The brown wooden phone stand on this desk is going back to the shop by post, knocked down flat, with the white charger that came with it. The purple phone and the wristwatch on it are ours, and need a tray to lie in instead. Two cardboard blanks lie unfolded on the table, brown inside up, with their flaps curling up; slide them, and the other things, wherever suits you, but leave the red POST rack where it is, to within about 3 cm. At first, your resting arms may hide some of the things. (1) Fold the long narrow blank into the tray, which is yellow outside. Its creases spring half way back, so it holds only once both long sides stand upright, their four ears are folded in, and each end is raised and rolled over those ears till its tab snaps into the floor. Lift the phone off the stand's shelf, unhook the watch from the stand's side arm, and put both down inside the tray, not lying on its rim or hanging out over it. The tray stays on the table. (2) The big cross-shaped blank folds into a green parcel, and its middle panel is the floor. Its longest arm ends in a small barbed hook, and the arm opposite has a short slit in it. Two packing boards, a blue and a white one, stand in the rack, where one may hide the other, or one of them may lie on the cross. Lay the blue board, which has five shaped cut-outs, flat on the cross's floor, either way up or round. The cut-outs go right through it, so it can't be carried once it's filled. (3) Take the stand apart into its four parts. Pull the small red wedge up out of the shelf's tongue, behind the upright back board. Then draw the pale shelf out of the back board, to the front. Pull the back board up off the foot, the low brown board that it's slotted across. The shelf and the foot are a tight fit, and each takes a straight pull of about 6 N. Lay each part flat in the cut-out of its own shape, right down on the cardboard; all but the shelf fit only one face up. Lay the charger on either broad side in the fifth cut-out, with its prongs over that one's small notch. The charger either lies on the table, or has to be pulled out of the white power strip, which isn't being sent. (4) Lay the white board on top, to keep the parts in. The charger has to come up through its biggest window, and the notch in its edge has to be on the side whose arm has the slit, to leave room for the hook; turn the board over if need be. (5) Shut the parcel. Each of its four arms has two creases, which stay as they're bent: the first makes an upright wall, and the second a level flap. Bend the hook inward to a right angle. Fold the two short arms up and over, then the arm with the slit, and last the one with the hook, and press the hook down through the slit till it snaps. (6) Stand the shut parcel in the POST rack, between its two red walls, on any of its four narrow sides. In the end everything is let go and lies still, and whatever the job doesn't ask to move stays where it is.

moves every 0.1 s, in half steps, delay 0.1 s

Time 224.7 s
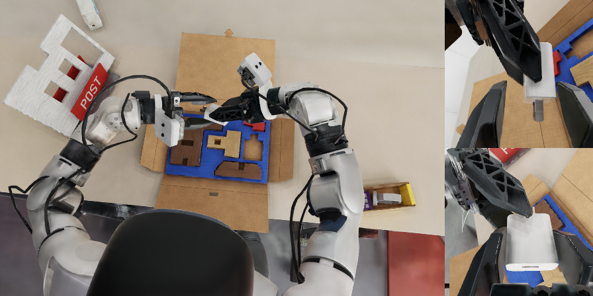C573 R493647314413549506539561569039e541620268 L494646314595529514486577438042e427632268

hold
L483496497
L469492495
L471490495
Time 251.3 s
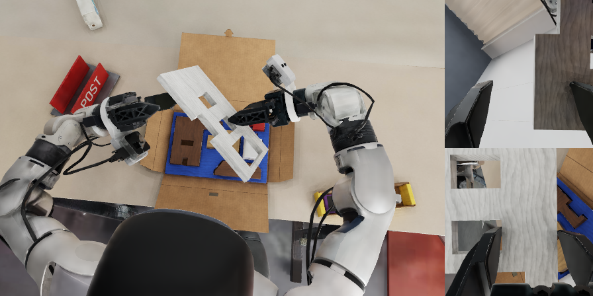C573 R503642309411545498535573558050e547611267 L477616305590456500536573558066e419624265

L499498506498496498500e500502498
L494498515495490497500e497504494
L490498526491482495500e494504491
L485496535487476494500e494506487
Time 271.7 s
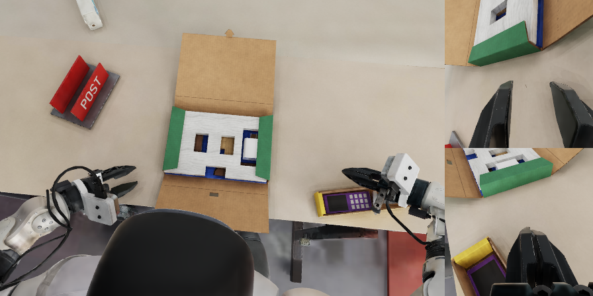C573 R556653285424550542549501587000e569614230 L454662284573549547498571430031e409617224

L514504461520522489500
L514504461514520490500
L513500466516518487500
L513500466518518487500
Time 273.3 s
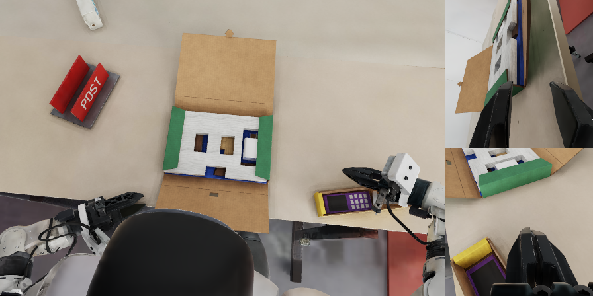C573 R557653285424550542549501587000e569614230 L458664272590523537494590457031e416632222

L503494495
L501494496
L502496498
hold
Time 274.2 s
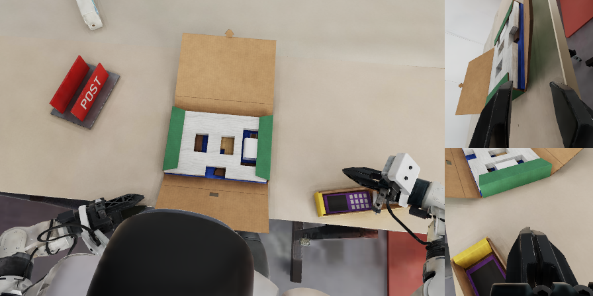C573 R557653285424550542549501587000e569614230 L459663271591522536496590456031e416632221

L558510521492500501491
L560512523496498501491
L539510516498498500483
L519504507500500500488
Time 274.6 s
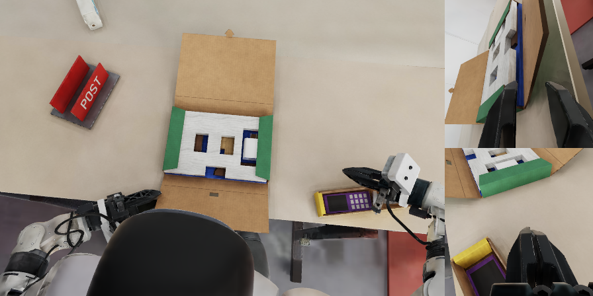C573 R557653285424550542549501587000e569614230 L467665274590524536495588452021e417633223

L504502501500502500493
hold
hold
hold
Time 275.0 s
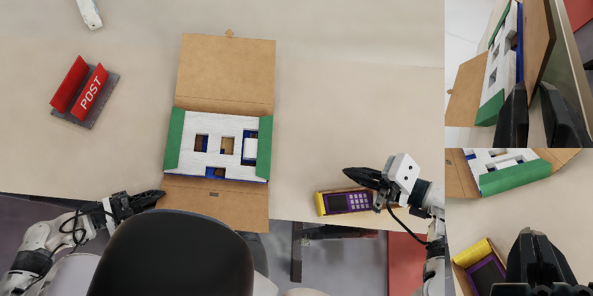C573 R557653285424550542549501587000e569614230 L468666275590524536495588452012e417634223

L502500500500500500489
L502502500500500500489
hold
hold
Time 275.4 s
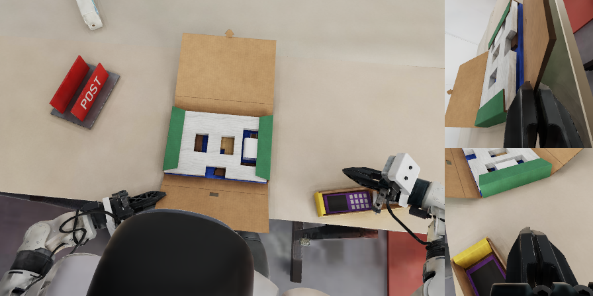C573 R557653285424550542549501587000e569614230 L469666275590524535495588452002e417633223

hold
L501494504484500503499
L501486508468500505499
L502480514458500505499
L503480516454498504499
L503482516454496502499
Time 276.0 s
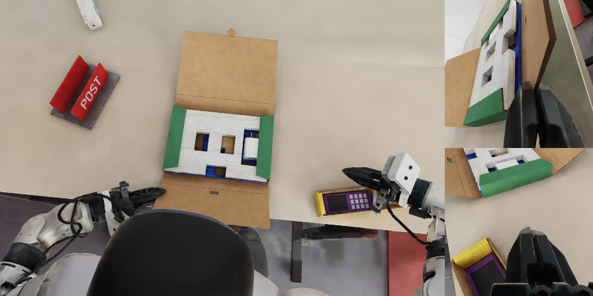C573 R557653285424550542549501587000e569614230 L469664276590533530492578438002e413629227

L503482518454496502499
L510484513454492502499
L516484510454490502499
L525486502456484501499
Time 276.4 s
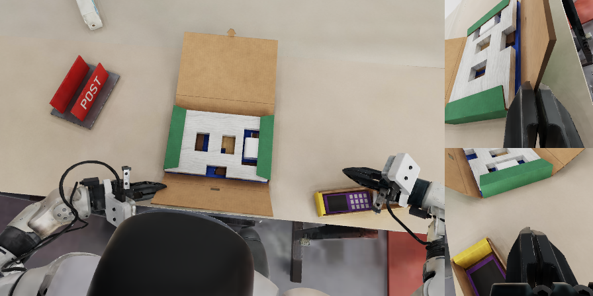C573 R557653285424550542549501587000e569614230 L470661278588542521492558419002e409622233

L530486497458482501499
L534488496460480501499
L534488496459480499499
L532490497459480499499
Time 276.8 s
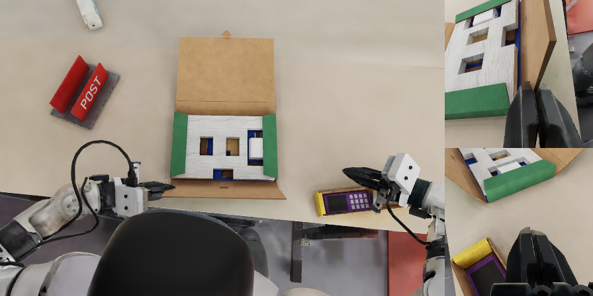C573 R557653285424550542549501587000e569614230 L475660277586548518499536407002e408618236

L532492495459480497499
L532494495459480497499
L532496495459480495499
L531498491456480493499
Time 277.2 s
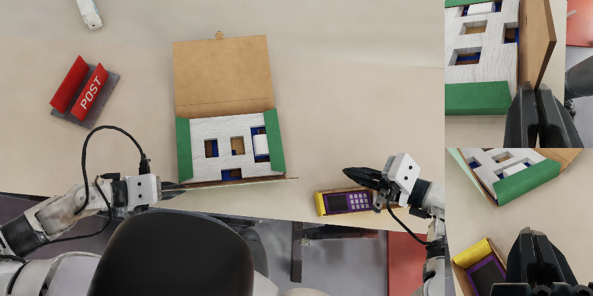C573 R557653285424550542549501587000e569614230 L480659276585550516511512401002e408618240

L530498487456480493499
L532500483458482493499
L531500481458484491499
L531502481458484491499
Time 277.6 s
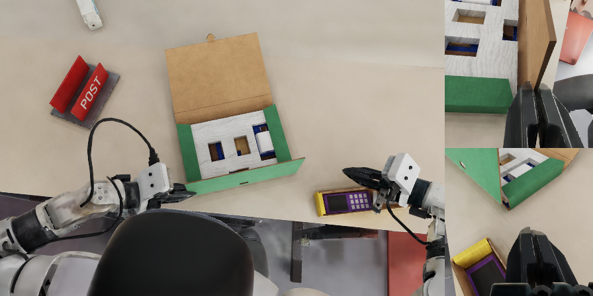C573 R557653285424550542549501587000e569614230 L485659275585550514523488403002e410622244

L529502479458484489499
L529502479460484488499
L529502479460484488499
L529504481459484486499
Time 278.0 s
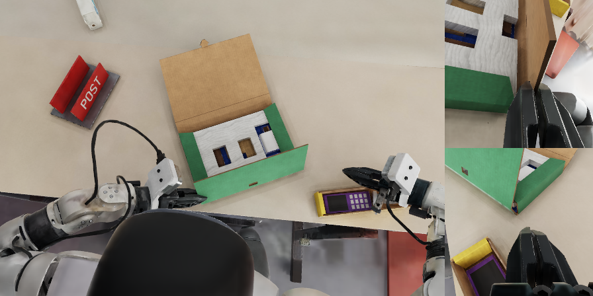C573 R557653285424550542549501587000e569614230 L491659272587547512531464412002e412628245

L529504481459484486499
L528506483463484486499
L524504484469486487499
L518504487474490490499
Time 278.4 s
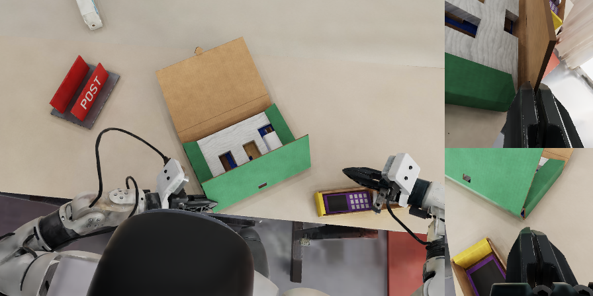C573 R557653285424550542549501587000e569614230 L496660270590541511536442426002e415633244

L511502490483494495499
L509504492485494494499
L511504492485494492499
L514504490482492491499
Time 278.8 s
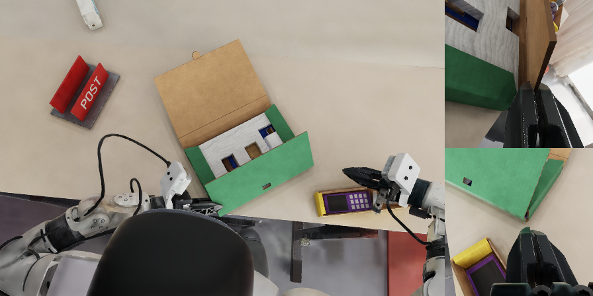C573 R557653285424550542549501587000e569614230 L498660269592538511536433435002e417636243

L514504490480492491499
L511502490487496494499
L505502493493498497499
L501502496
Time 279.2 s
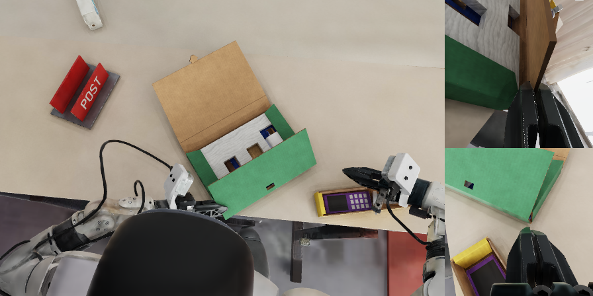C573 R557653285424550542549501587000e569614230 L500660268593535512535426442002e418638241

L501502496
L499502496
L499502496
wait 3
L500500498498502500514
L500500498498502500512
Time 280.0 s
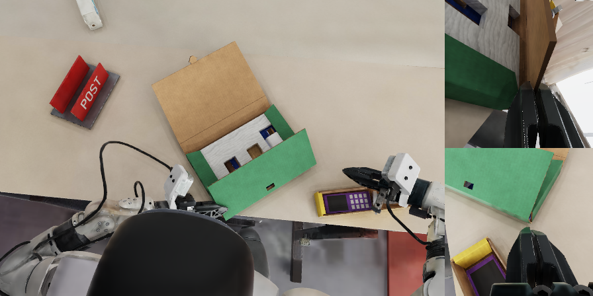C573 R557653285424550542549501587000e569614230 L500661267593534512535426443004e418638241

L500500500500500500508
L501496504
L501496504
L501496504
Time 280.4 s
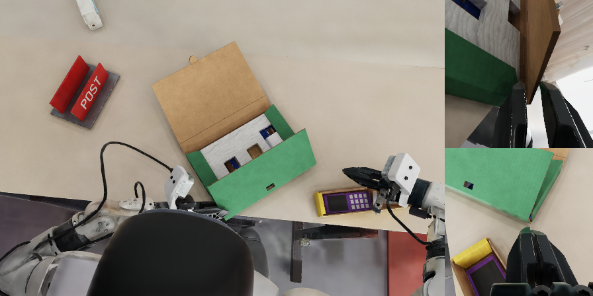C573 R557653285424550542549501587000e569614230 L500661267593535511535426443013e418638241

L500498502500500500513
L500498502500500500513
L500498502500500500508
hold
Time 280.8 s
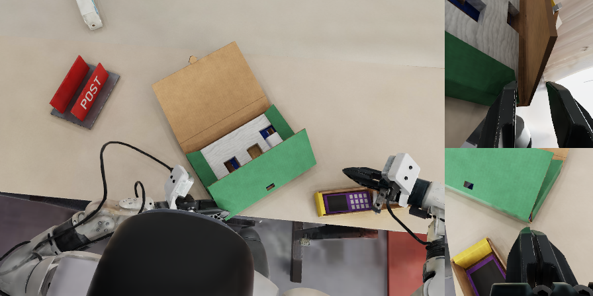C573 R557653285424550542549501587000e569614230 L500661267593535511535425443025e418638241

hold
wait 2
R474496502500500502500 L479494497
R446490505501500504500 L461486496
R426486504501500506500 L448478494
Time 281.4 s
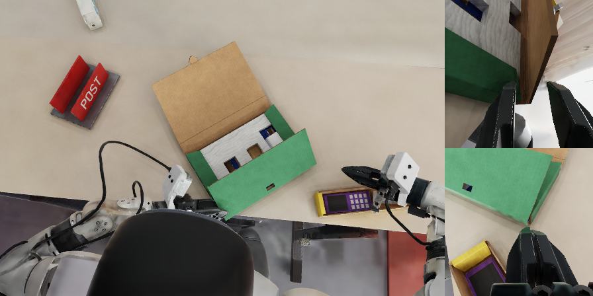C573 R555652286425549543550500587000e569613230 L498661267593536511536426443026e417636240

R419488503501498508500 L451470496
R423490502501498508500 L448470519503496491500
R429492501501498506500 L444470544502494489500
R445496499 L450478553500492490500
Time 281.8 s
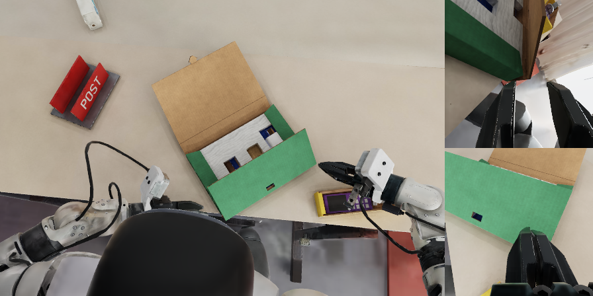C573 R542649288423545544550500587000e569608227 L488657267593536511536425444026e411626238

R449498498498500502500 L449482557499492492500
R449496500499500504500 L447482559498492490500
R447492501 L439482563499490492500
R450496504501498504500 L438482565499490492505
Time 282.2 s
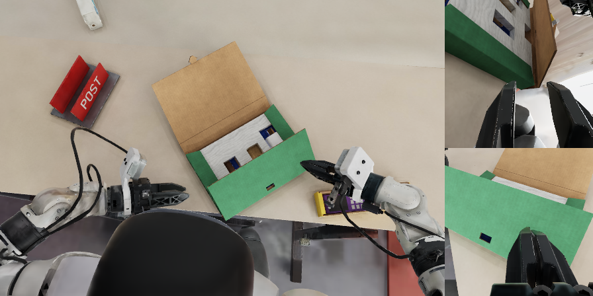C573 R534648288422544545550501586000e569606227 L480654276594531515534423446026e409620240

R452500506 L438482567497490492505
R455504507503498504500 L436484569497490492500
R468504503 L455490548497492494500
R474518512 L457496550497492494500
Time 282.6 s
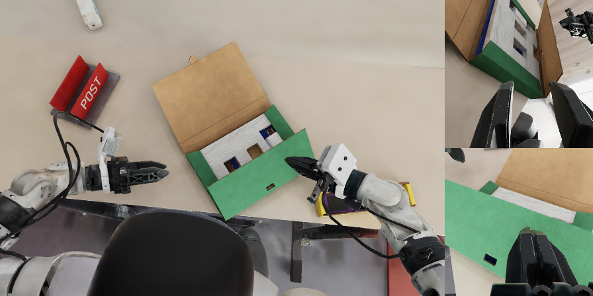C573 R527647289421542545550500586000e569607228 L470652286594527519533421448031e408618243

R477530522 L459498557495492493500e510524525
R478538526 L452500567494490491500e513528532
R486548525 L458516568492488491500
R484552525 L465524573492486491500
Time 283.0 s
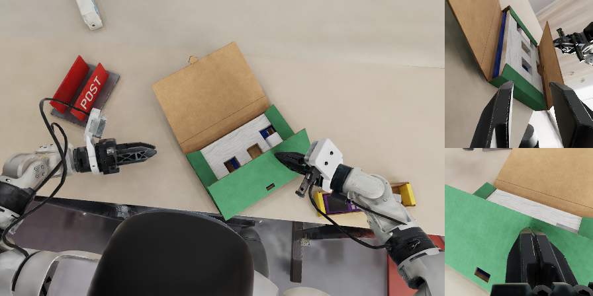C573 R523651293420541545550501587000e568613231 L464650296595522522530419450031e410621248

R485550521 L474526565493486493500
R492550511 L478532564491486493500
R495552505 L485534569491486493500
R494552503 L488536577490486491500
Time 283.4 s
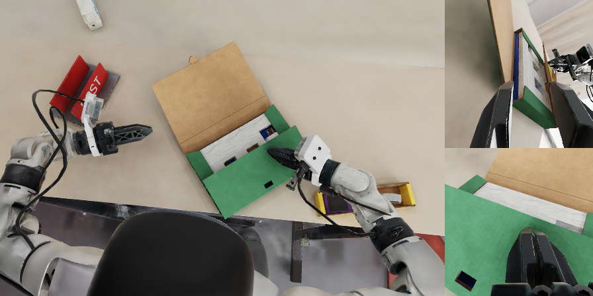C573 R520658297421540546550501587000e567620235 L462653308595516528528416454031e415626257

R496538499 L485530547491490497500
R499524496e493520497 L485522519494494501500
R497488480498504498500 L488508502
R493458469498510500500 L494500503
